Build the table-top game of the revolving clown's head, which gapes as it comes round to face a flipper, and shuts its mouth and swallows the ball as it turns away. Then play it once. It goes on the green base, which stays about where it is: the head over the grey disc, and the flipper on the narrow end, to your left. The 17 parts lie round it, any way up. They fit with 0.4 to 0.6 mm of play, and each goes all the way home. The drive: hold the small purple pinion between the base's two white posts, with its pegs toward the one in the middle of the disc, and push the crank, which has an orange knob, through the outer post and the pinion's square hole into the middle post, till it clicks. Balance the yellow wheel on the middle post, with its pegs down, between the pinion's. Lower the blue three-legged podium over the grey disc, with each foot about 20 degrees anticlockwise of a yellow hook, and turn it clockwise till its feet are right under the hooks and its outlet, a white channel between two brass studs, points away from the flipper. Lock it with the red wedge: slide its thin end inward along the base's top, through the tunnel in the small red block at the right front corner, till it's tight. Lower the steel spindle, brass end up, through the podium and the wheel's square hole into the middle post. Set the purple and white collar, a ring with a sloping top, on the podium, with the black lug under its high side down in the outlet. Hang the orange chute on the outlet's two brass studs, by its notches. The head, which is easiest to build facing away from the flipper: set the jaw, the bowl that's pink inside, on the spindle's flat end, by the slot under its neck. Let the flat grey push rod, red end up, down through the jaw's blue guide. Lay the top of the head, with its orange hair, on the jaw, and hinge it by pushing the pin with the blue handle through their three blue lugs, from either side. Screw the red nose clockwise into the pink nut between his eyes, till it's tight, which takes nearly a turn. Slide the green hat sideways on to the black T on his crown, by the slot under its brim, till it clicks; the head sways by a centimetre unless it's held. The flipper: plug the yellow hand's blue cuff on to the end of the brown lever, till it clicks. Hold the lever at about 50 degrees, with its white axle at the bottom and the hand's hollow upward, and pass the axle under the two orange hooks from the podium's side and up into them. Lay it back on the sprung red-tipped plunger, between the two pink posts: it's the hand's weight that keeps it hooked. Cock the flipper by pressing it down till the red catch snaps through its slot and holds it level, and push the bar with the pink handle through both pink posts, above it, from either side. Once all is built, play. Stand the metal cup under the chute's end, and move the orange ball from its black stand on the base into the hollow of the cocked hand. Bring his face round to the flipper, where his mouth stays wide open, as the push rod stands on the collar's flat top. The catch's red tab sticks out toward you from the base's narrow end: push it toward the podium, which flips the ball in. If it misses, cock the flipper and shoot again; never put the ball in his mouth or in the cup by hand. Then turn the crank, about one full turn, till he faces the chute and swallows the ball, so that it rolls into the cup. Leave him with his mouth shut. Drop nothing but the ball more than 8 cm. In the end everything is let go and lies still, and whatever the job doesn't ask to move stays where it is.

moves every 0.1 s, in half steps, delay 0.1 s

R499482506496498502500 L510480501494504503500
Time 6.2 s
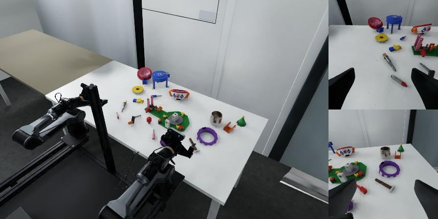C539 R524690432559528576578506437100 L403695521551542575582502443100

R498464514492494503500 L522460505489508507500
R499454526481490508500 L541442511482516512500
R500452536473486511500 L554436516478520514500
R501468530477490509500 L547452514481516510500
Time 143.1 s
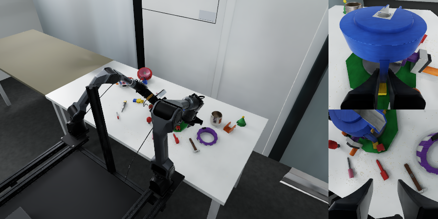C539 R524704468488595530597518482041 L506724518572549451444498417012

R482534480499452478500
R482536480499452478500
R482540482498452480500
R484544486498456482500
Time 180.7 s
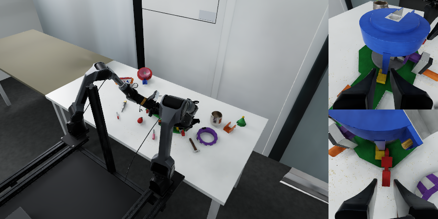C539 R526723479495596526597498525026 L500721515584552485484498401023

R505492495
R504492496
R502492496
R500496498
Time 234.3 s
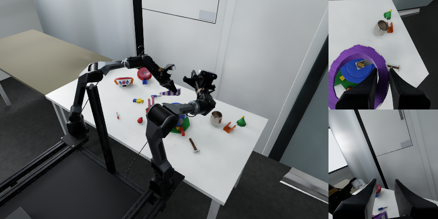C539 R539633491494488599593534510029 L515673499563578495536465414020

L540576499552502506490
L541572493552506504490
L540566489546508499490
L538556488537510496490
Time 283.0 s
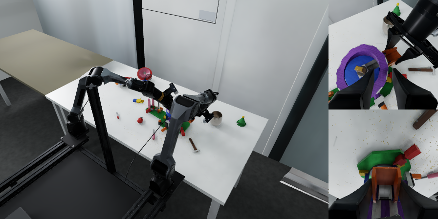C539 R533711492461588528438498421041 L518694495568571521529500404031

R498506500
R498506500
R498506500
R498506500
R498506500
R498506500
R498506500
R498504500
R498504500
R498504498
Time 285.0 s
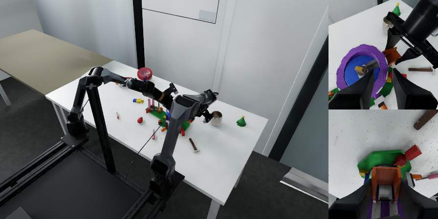C539 R533711492461588529438499421041 L518694495568571521529500404031

R502498500500502500513
R502496500500500500508
R500484502
R498480502
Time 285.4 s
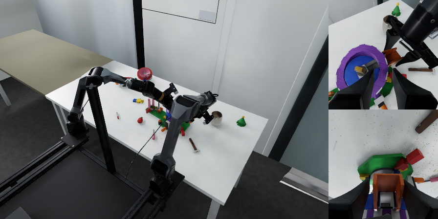C539 R534714492462588528437498422053 L518694495568571521529500404031

R498478502
R505464495500508498500
R513450489498518496500
R520442484497524494500
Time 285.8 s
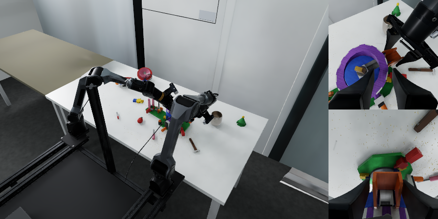C539 R534711492464588529435498424053 L518694495568571521529500404031

R524444481495526493500
R518462486496518496500
R511476491498510498500
R506486497
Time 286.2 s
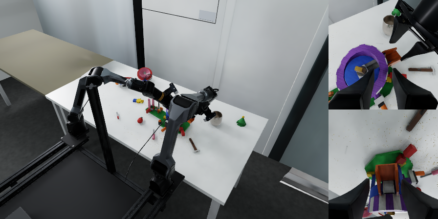C539 R537706490469590530427498432053 L518694495568571521529500404031

R504488498
R504486498
R504486498
R502488500
R502494500
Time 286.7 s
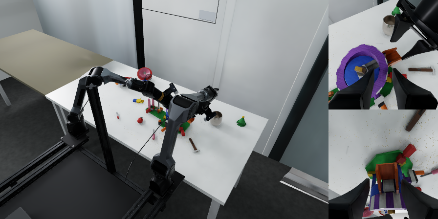C539 R537705490470590531426498432053 L518694495568571521529500404031

hold
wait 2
L489482511500496502500
L477466524500490502500
L474476551500480504500
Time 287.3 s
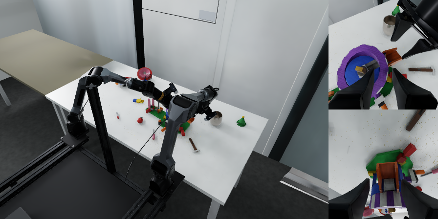C539 R538704490470590531426498432053 L517692496567571522530500405031

L475492576500472504500
L478510586499468506500
L479516594502466504500
L481520592502468504500
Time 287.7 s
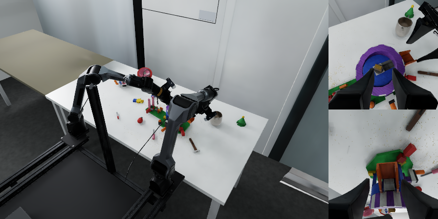C539 R538704490470590531426498432053 L513691507562572531544501410031

L481526594502468504500
L487520563502478504500
L486520565502478504500
L484522571502474502500
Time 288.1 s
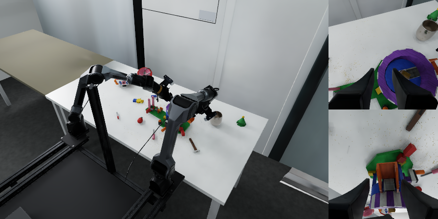C539 R538704490470590531426498432053 L510694519556573540556502417031

L480526584502470502500
L473528594504466502532
L471528595504468502532
L469528593506468503517
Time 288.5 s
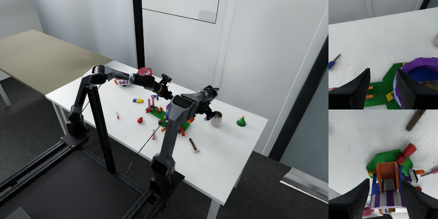C539 R538704490470590531426498432053 L506698532548573549569503428061

L469526591506468501500
L467526591506468501500
L465526591506468501500
L462526588506468501500
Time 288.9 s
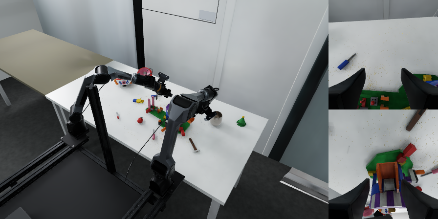C539 R538704490470590531426498432053 L501703545540571558580505440062

L460524588506468499500
L458524588506468499500
L456524587508468499500
L454524587508470499500
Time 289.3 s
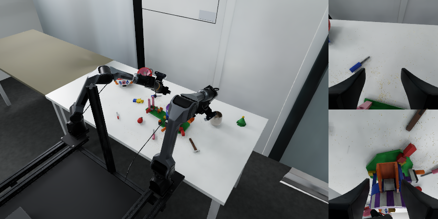C539 R538704490470590531426498432053 L495707559531569565588505453062

L452522587508470499500
L450522585508470497500
L448520585508470497500
L448520583510470497500
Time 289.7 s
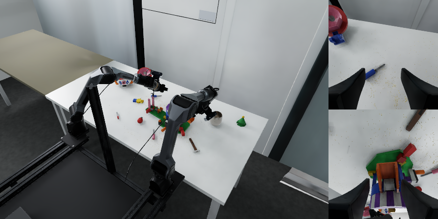C539 R538704490470590531426498432053 L488710572522566572594504468062

L446520582510470497500
L444520582510472497500
L442520580510472497500
L440520580512472497500
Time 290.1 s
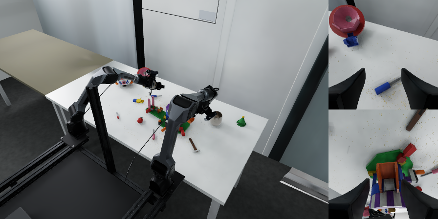C539 R538704490470590531426498432053 L480714584513563577598503482062

L438520579512472497500
L439520577512474497500
L443520576510476497500
L448520568510480497500
